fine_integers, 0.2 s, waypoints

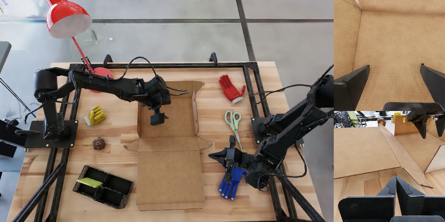R -117 -184 65, 24 86 -44, 96 -26 1, 0. L 105 0 41, 2 -55 -84, -100 -4 0, 75. Camera -253 8 834, 40 -2 -92, -2 -100 1
-11696,-18375,6545,-17730,-13621,-11128,0,10453,-16,4072,19362,-18543,5764,7474

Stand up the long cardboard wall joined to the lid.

-11777,-18181,5451,-17793,-13558,-11168,0,10652,-630,2696,19190,-18655,5726,7573
